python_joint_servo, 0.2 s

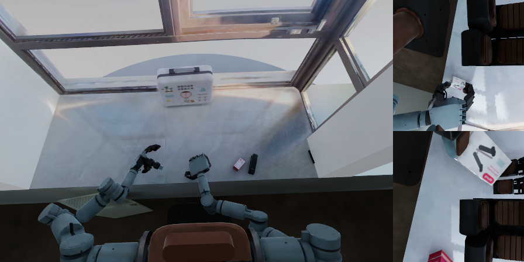R joints 121 -118 5 35 -47 -58 -103, 412 -11 32, -20 -33 -92, -97 19 15, 54, tips -71 -69 111, -87 -138 119, -60 -142 115, -14 -82 62, 5 -92 53. L joints -116 -46 -47 124 -7 -65 76, 421 213 169, -32 -82 -47, 70 14 -70, 147, tips -81 47 121, -118 211 86, -93 223 81, -12 83 62, 8 92 54. Camera 77 -5 1244, 44 0 -90, -3 -100 -2
right.servo_j([2.114, -2.052, 0.091, 0.612, -0.824, -1.005, -1.796])
right.gripper.move(0.054)
right.move_thumb(-0.071, -0.069, 0.111)
right.move_index(-0.087, -0.138, 0.119)
right.move_middle(-0.060, -0.142, 0.115)
right.move_ring(-0.014, -0.082, 0.062)
right.move_little(0.005, -0.092, 0.053)
left.servo_j([-2.019, -0.808, -0.829, 2.167, -0.126, -1.133, 1.332])
left.gripper.move(0.147)
left.move_thumb(-0.081, 0.047, 0.121)
left.move_index(-0.118, 0.211, 0.086)
left.move_middle(-0.093, 0.223, 0.081)
left.move_ring(-0.012, 0.083, 0.062)
left.move_little(0.008, 0.092, 0.054)

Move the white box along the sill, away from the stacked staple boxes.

right.gripper.move(0.053)
right.move_thumb(-0.071, -0.070, 0.110)
right.move_index(-0.087, -0.139, 0.119)
left.move_index(-0.118, 0.211, 0.087)
left.move_middle(-0.092, 0.222, 0.082)
left.move_ring(-0.012, 0.082, 0.061)
